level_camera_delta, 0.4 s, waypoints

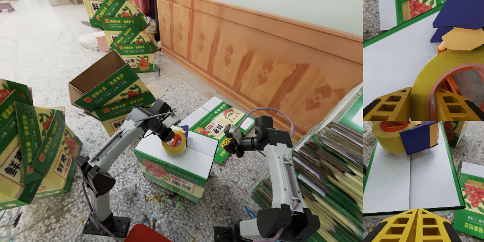R 202 567 359, -71 62 33, 44 2 90, 0. L -55 599 441, 35 88 33, 66 2 -75, 24. Camera 1053, 1 75 66, 100 -2 0

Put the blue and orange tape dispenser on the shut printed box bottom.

R500500500 L500507499500500500476
